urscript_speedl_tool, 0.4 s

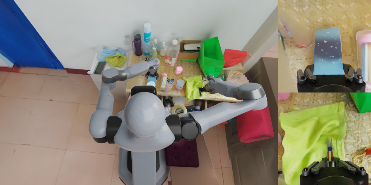R 518 1231 638, 0 95 31, 100 -1 2, 16. L 92 1207 763, 3 98 18, 99 0 -17, 75. Camera 1254, -2 89 46, 100 2 0

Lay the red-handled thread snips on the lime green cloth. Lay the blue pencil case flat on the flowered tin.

speedl(in_tool([0.004, 0.002, -0.032, 0.00, -0.01, -0.07]), a=5) # right
rq_move(153) # right
speedl(in_tool([0.001, -0.001, -0.020, 0.00, 0.00, -0.01]), a=5) # left
rq_move(0) # left
